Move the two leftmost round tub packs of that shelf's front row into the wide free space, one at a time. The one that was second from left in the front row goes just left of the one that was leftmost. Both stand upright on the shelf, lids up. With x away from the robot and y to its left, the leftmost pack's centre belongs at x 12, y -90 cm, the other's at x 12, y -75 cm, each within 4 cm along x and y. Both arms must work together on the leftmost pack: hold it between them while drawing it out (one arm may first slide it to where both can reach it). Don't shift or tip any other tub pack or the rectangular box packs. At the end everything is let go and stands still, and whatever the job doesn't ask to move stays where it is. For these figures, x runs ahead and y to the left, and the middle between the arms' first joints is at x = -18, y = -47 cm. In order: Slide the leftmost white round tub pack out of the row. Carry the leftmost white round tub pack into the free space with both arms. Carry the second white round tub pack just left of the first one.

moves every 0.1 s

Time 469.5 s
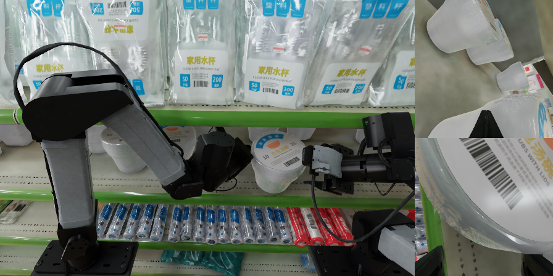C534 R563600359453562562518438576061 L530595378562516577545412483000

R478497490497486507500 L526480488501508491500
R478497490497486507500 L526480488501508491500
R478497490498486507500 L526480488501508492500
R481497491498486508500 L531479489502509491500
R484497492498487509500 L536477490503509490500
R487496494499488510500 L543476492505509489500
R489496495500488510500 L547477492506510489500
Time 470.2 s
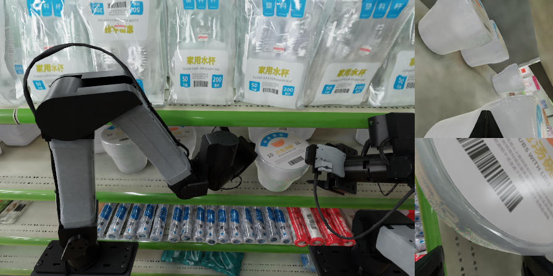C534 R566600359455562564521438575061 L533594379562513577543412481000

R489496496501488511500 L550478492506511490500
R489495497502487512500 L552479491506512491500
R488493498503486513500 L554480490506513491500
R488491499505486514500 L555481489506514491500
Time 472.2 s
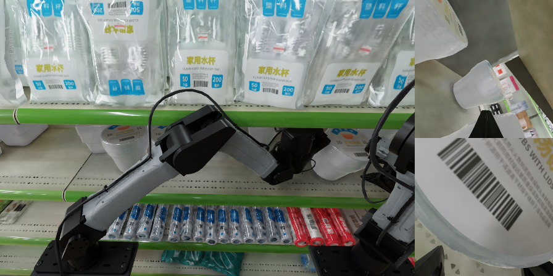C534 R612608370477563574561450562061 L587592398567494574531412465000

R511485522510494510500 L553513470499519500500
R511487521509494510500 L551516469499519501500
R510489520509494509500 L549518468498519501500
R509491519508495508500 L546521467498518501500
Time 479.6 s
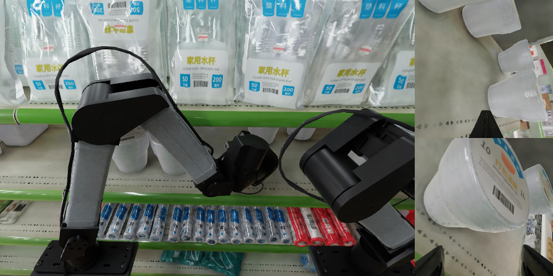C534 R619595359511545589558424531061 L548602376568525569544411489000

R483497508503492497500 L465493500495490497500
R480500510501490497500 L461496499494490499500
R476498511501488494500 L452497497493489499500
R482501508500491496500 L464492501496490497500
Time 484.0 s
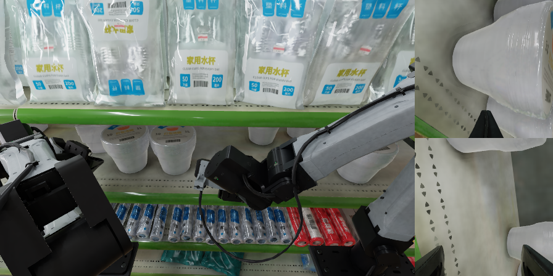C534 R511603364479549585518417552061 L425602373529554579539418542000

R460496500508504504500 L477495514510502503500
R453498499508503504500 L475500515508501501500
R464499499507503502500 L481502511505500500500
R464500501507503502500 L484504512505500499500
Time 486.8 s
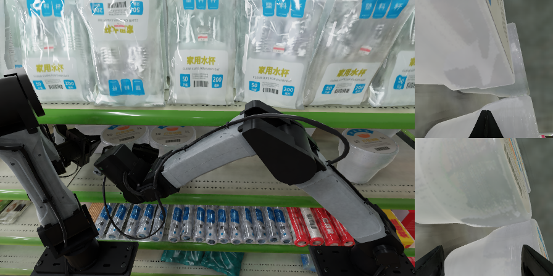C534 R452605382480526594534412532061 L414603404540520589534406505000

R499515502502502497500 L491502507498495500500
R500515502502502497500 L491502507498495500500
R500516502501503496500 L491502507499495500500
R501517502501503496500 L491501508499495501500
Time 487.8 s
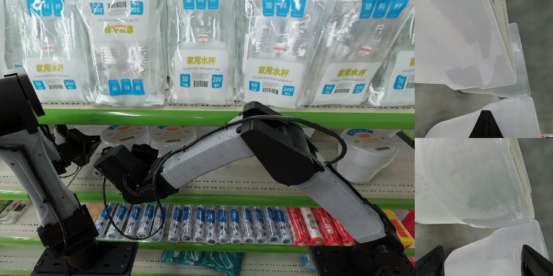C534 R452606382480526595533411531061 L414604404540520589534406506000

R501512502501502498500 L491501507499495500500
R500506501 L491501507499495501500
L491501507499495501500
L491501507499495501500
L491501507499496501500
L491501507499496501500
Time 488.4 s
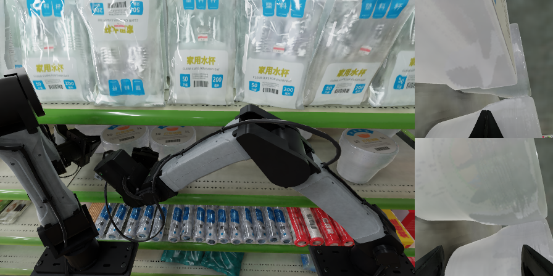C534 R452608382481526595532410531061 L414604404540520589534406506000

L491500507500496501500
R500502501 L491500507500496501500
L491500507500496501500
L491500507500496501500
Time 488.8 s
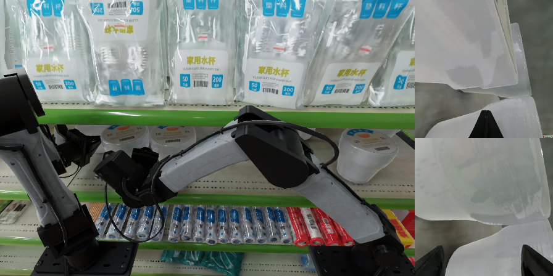C534 R452609382482526595532410530061 L414604404540521589533406507000

L491500507500496501500
L491500507500496501500
L491500507500496501500
L491501506499496500500
L494501504499497500500
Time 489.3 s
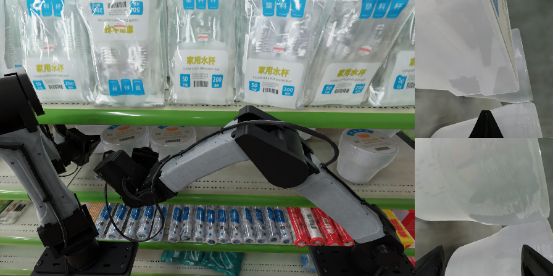C534 R452608382482526595532410530061 L412604405538521590534406507000

L496500503
L498501502
L498500502
L499501501
hold
R499500502 L500501503
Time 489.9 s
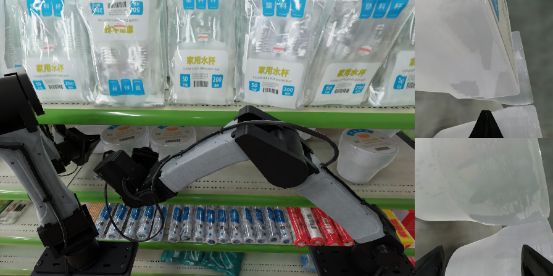C534 R452608382482526595532410530061 L412604405537521591534406508000

R499500505499501500500 L501501505
R498500508 L502500507
R499501509498501499500 L501500507
R499503508 L500500507499500500500
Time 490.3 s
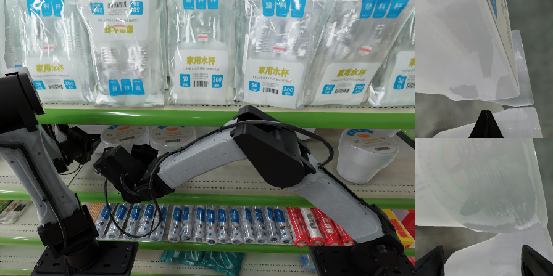C534 R451608385484526595532410530061 L413604407538521590534406507000

R498503507497500500500 L500500507
R497504506496500500500 L501500507
R496503506496500501500 L502502507
R496503507496500502500 L502503507498500499500
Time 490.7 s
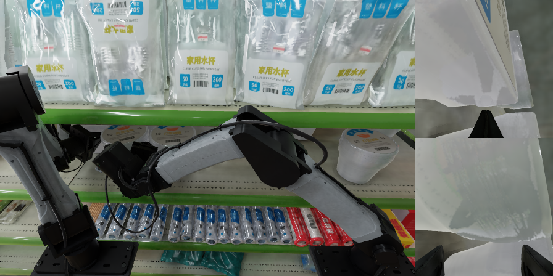C534 R451608388486528595532410531061 L414604409538521590535407507000

R496504507496499501500 L501502507
R497504507496499501500 L503501506
R498504507497500501500 L505502505498500500500
R498504508497500501500 L506502504
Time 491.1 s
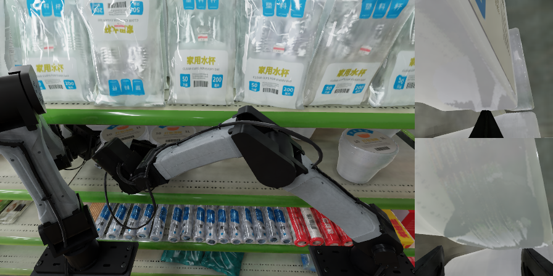C534 R450607390487529595532411532061 L416604410539522589535407507000

R498504507497500501500 L505501504
R498504505497499501500 L508501502
R498504503497499501500 L510500500
R498504500497498501500 L512500497
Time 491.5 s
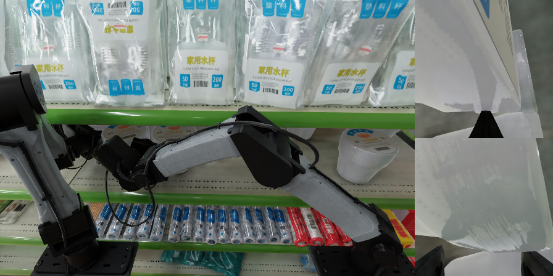C534 R451608392488530595532411532061 L416604411538523590536407509000

R497504499497498501500 L514500495
R497504499497498501500 L515500494
R497504499497498501500 L515500493500503498500
R496504498498498501500 L514500493500504498500
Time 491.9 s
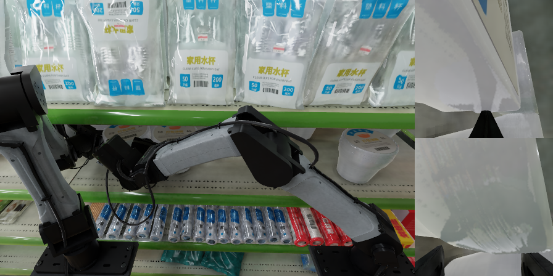C534 R451608392489530595533411532061 L417604412535523591536407510000

R495504497498497501500 L514500493500504498500
R495504497498497500500 L514500493500504498500
R495504497497497500500 L514500493500505498500
R495504497497497500500 L513500493499505499500
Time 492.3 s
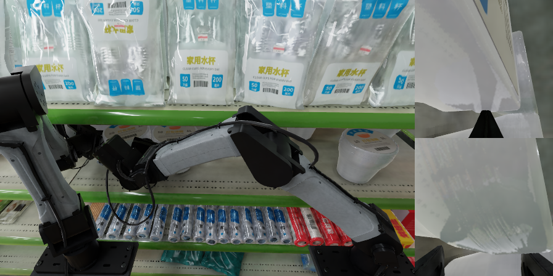C534 R451608392489530595533411532061 L417604412535523591536407510000

R495504497498497501500 L514500494500505499500
R495504497498497501500 L513500494500505499500
R495504497498497501500 L513500494500505499500
R495504497497497500500 L514500494500505499500
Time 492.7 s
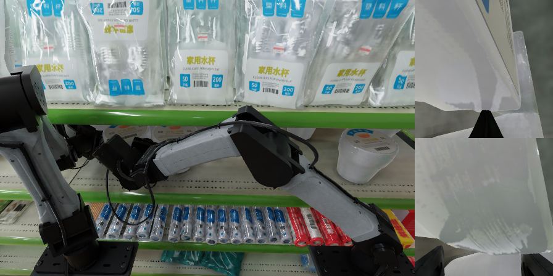C534 R451608392489530595533411532061 L417604411535524591536407511000

R495505497497497500500 L513500494500505499500
R495504497497497501500 L513500494500505499500
R495504497498497501500 L514500494500505499500
R495504497498497501500 L513500494500505499500
R495504497498497501500 L513500494500505499500
R495504496497497500500 L513500494500505499500
R495504497497497500500 L513500494500505499500
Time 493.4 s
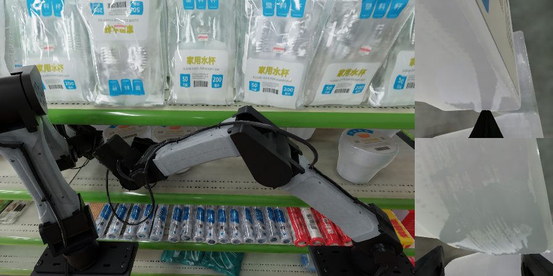C534 R451608392489530595533411532061 L417604411535524591536407511000

R495504497497497501500 L513500494500505499500
R495504497498497501500 L513500494500505499500
R500500500500500500500 L500500500500500500500
R500500500 L500500500
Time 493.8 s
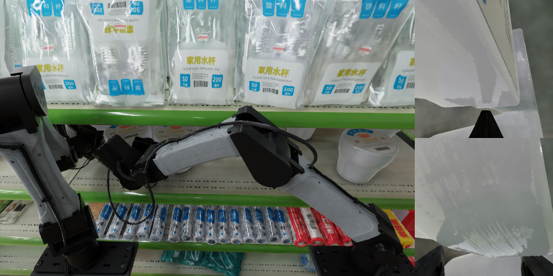C534 R452608393491529595533411531061 L417604411535524591536407511000

hold
R498500499
R498500499
R493497495499497502500 L506502498499503499500
R488495492498495503500 L512503495499506498500
R485492488497493504500 L515504492499508497500
R481490485496491506500 L518504489499509497500
R482488482495490507500 L516504484499510497500
R481486478494488509500 L515504480499510497500
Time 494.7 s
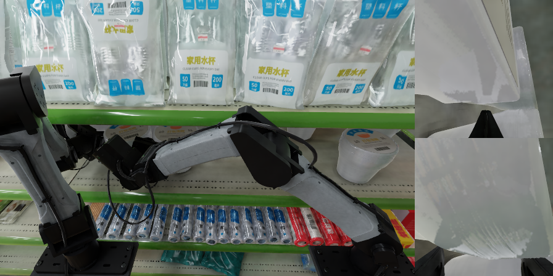C534 R452608393491529595533411530061 L418604410535524590535407511000

R480486473493487510500 L514503477500510496500
R479485468492485511500 L513503475500511496500
R478484465491483512500 L512503475500511496500
R476483462490482513500 L511501475501510497500
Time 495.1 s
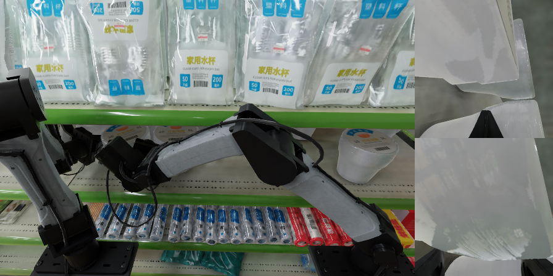C534 R452608390487531594535413533061 L417604404538524589534407511000

R476482461490482513500 L510501475501510497500
R475481460490482513500 L509500475502509497500
R476480459489482513500 L509499475503510498500
R477479459489482513500 L509498475503510497500
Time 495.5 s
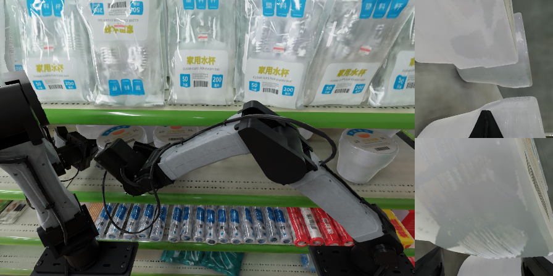C534 R450608386480534592537416539061 L416604399539524589533406510000

R477479459489482513500 L508495476504510498500
R478479460489483513500 L506493478505509499500
R480479466490485511500 L508492483505509499500
R482479468491485510500 L508492485506509499500
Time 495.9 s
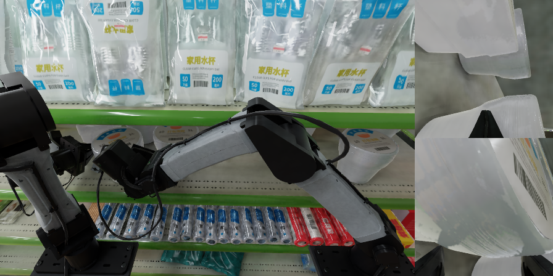C534 R449608380472538588539421547061 L415604393541524588533406510000

R483479468491486510500 L509491486506509499500
R483479468491486509500 L508491487506509498500
R483479467491486509500 L508490488507509498500
R484480467491486509500 L507490488507509498500
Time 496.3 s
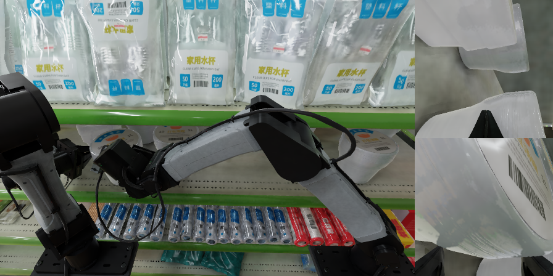C534 R448608378469540586539423550061 L415604390543523587532406509000

R484480468492486509500 L507490490506508498500
R484480468492486508500 L506489491507508499500
R484480469492487508500 L506489491507507499500
R484480470492487508500 L505489494507506499500
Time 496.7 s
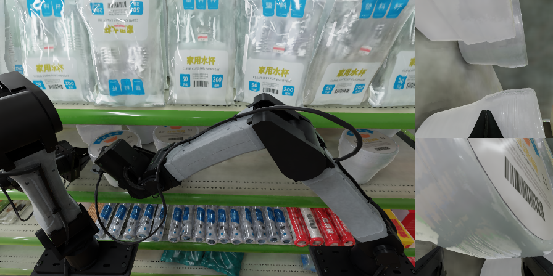C534 R448608376466542584539425553061 L415604388545523586532406508000

R484480471493488508500 L506489496507506499500
R485480472494488507500 L507489496506506498500
R485480473494488507500 L507489496506506497500
R485480473494488507500 L506489497506506497500
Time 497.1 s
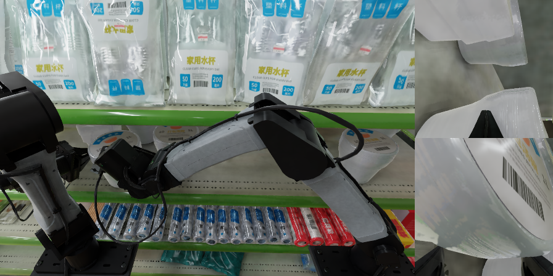C534 R448608376466542584539425554061 L415604388545523586534406507000

R485480473494488507500 L506489497505505496500
R485480473494488507500 L506490497505505496500
R485480473494488506500 L506490497505505496500
R488482476495490506500 L504493498504504497500
R491483479495491505500 L502497499503503498500
R493485481496492504500 L499498500502502498500
R495486484496493503500 L496500500501501499500
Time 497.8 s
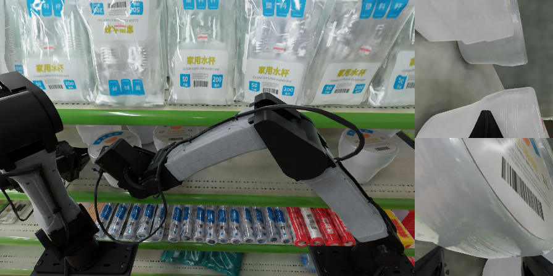C534 R448608376466542584539426554061 L415604388545523586534406507000

R495486483496493503500 L494499502
R495486483496493503500 L492499505
R495486483496493503500 L493498508
R495486483496493503500 L495497511
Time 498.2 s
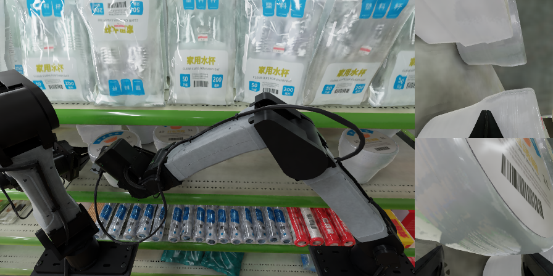C534 R448608376465543583539426554061 L414604389546522586535406505000

R496486484496493503500 L496497514
R496486484497494503500 L497498514499500497500
R496485484497494503500 L497500509498499495500
R496485485497494503500 L498500508498499496500
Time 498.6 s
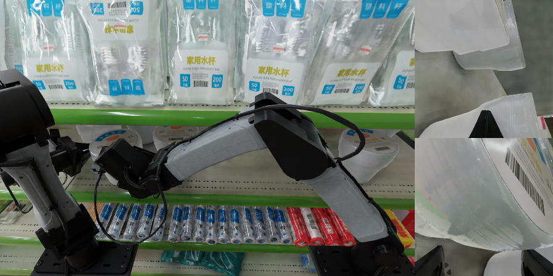C534 R448608376465543583539426555061 L415603392547521586536407503000

R496485485497494503500 L498499509499499496500
R496485485497494503500 L498500508498499497500
R496485485497494503500 L501503504497499496500
R496485485497494503500 L503503502498499497500
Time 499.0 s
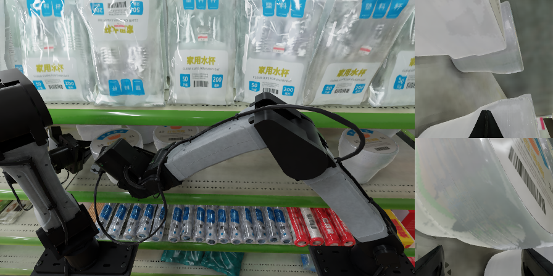C534 R448608376465543583539426555061 L415602394547520586536407502000

R497485485497494503500 L505502501498499497500
R496485485497494503500 L504504499498499496500
R496486486498495504500 L503503498498499497500
R495486487498495504500 L502502498498500497500
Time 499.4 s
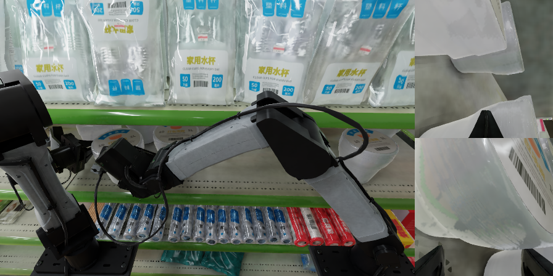C534 R448608375464544582538426556061 L416603395546520586536407503000

R495486487498495504500 L501502499
R495486488498496504500 L501501499
R495486488498496504500
R495486488498496504500
R495486488498496504500
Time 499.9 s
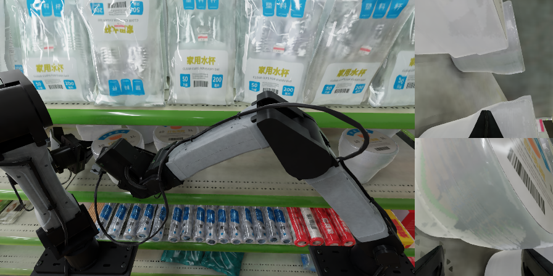C534 R448608375464544582538427556061 L416603395546521586535406504000

R495486488498495504500
R495487490498496503500
R496487492499496503500
R496487493499497503500
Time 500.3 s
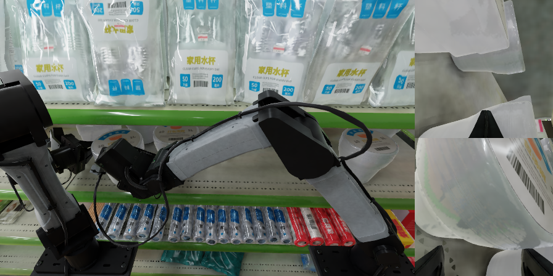C534 R448607374463545581538427557061 L416603395547521586534406505000

R496487493499497503500
R495487493499497503500
R496487493499497503500
R495487493499497503500
R495487493499497503500
R495487493499497503500
R495487493499497503500
R495487493499497503500
R495487494499497504500
R496489495500498503500
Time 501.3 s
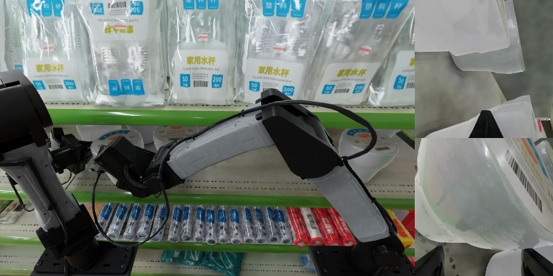C534 R448606373462545581538428558061 L416603394547521586534406505000

R497494497
R497500498
R498502499
R498502499
R501503499
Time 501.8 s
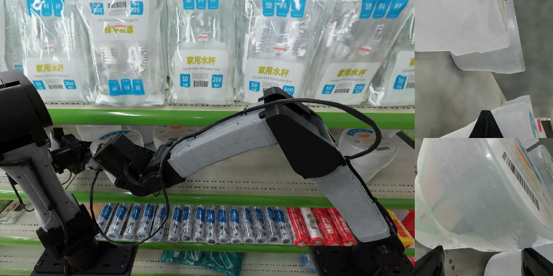C534 R448604372461544581538428558061 L416603394547521586533406505000

R504505499 L499499500
R507507499
R509508499 L498500500
R511509500 L497501501
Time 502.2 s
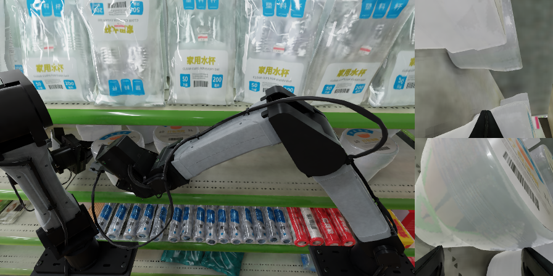C534 R448604371458544579539430560061 L417603394549520585532405503000

R512510501 L496501501
R511511504500500498500 L494502502500497502500
R510512508 L493503502499496502500
R509512511 L492504503499496502500
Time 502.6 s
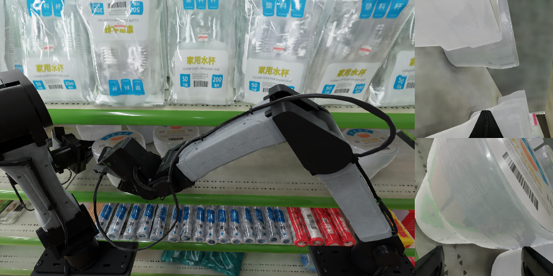C534 R449605370455544578539431561061 L418602394550518584532405502000

R509512515500501497500 L492504502499496502500
R509511513500501497500 L492504503498496502500
R509510515500501496500 L494504502498496502500
R508509516500501497500 L496504502499496502500
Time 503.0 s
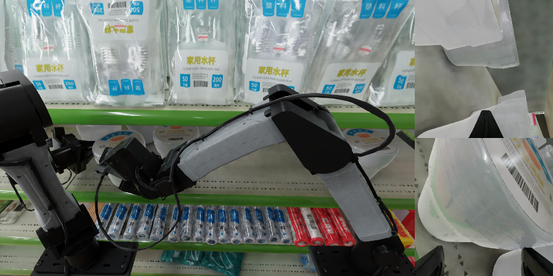C534 R449606370455545577538432562061 L418602394551519584531405502000

R505508515500502497500 L499503502499496502500
R504508513501502497500 L502504502498496502500
R503507512501502497500 L503506501497495501500
R503507512501502497500 L501507500497495501500
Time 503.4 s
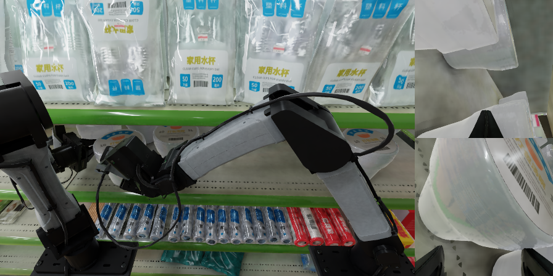C534 R449606371454545577538432563061 L418601395549519585534406501000

R503507511501502497500 L501507499497496500500
R503507511501502497500 L501507499497497500500
R503507511501502497500 L501507499498497500500
R503507511501502497500 L501507499498497500500
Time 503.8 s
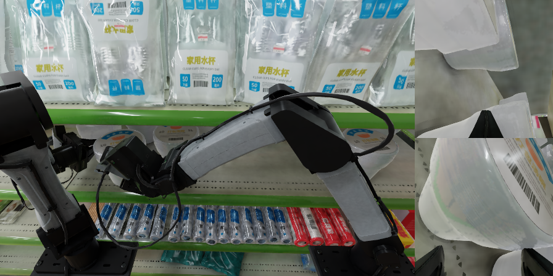C534 R449606371454545577537432563061 L418601395549519585534406501000

R503507511501502497500 L501507499497497500500
R503506511501502498500 L501507499497498500500
R502506508 L501507499497498500500
R500506504 L500506499
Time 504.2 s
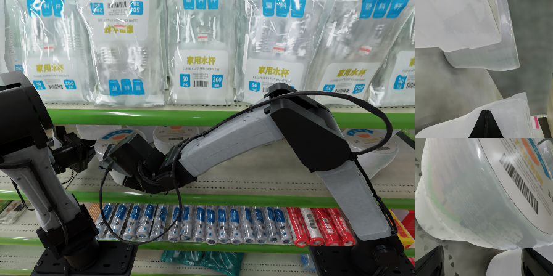C534 R450606374456545577537431562061 L418602394549519585532405503000

R499506501 L500505499
R498507500 L500505500
R498507500 L500504500
R498507500 L500504500
R498507500 L500504500
R498507500 L500504500
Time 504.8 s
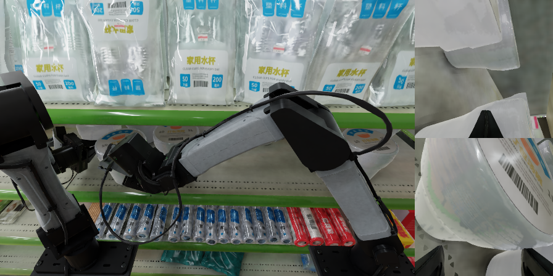C534 R450606374456545577537431562061 L418602394549519585532405503000

R498506500 L500504500
R499506500 L500504499
R499505500 L500504499
R499505499 L500504499
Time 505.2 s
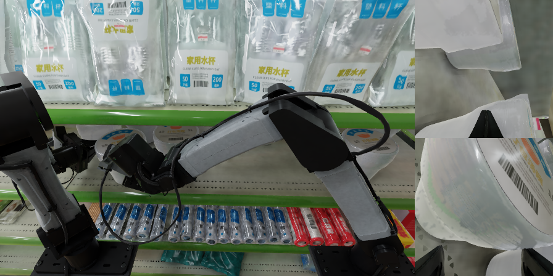C534 R450606374457545578538430561061 L418602395548520586533406504000

R499505500 L501504499
R499505500 L501504499
R499505500 L500504499
R499505499 L501504499
R499505499 L500504499
R499505499 L500504499
R503504499 L498503499
R507503499 L495502500
R511502498 L492501500
R515502498 L490500501501500500500
R517502499 L489500502
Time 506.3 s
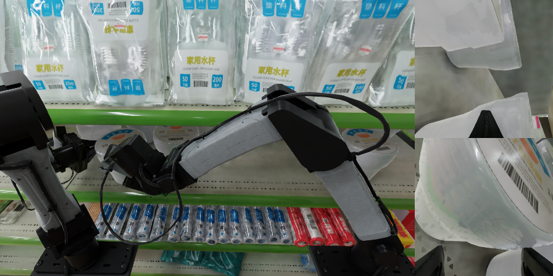C534 R451607374456544578538430561061 L418602395549520585533406504000

R519501500 L488500503
R517500505 L488501505
R516499509500500498500 L489501507500497502500
R515497512 L488502509500496502500
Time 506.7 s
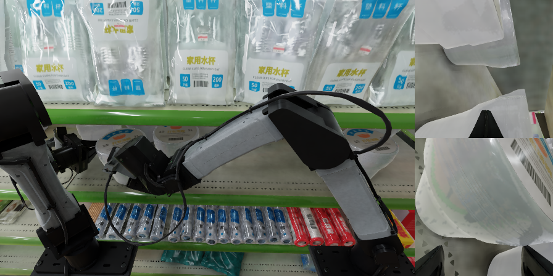C534 R452609375455545577536431562061 L419602395551519584532405502000

R515497513 L488502511500495502500
R513497511 L490503510499494501500
R510498509500500498500 L491505509497494500500
R506498505 L493506507496494500500
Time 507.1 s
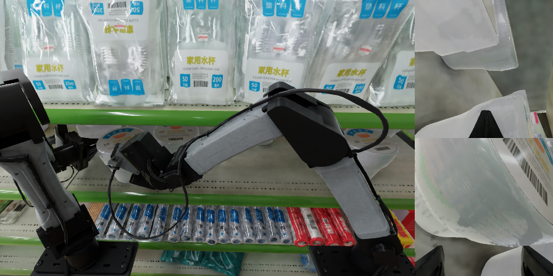C534 R453609378455545577535430562061 L419602396551518584533406500000

R503497504 L494507505497494500500
R501497503 L495506504497494500500
R498497503 L497507503497495499500
R495497502 L499507502497495499500
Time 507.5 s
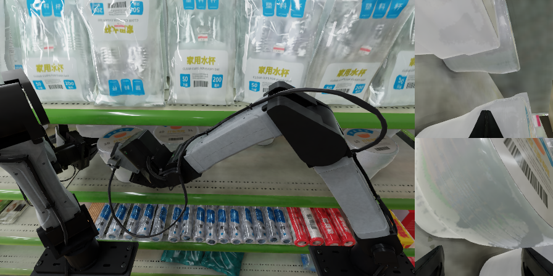C534 R452608379455546577534430562061 L419602397549519585534406501000

R495497501 L500507501497496499500
R496497500 L500507500497497498500
R497498499 L500506499497498498500
R498498499 L501506499497498498500
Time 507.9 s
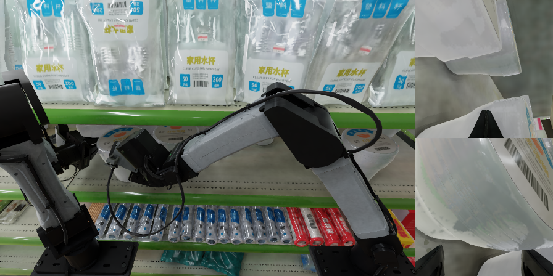C534 R452608380456546578535429561061 L419602398548519586535406502000

R498498498 L501506499497498499500
R498498498 L501506499497498499500
R498499498 L501506499498499499500
R498498498 L501506499
